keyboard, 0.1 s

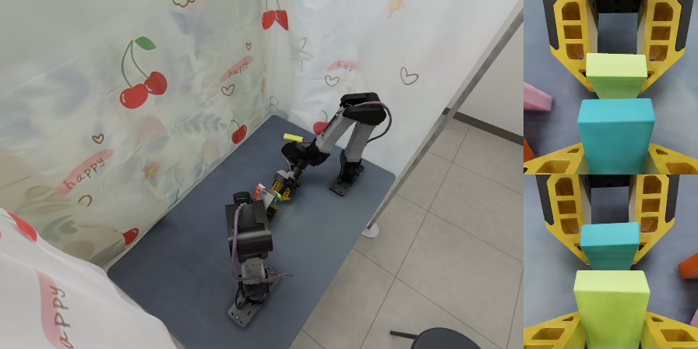R 71 884 575, -55 52 -66, -76 2 65, 30. L 32 886 529, 55 49 67, 78 -1 -63, 29. Camera 919, 0 79 61, 100 0 0

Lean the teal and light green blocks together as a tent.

R> x7 L> w1 x7
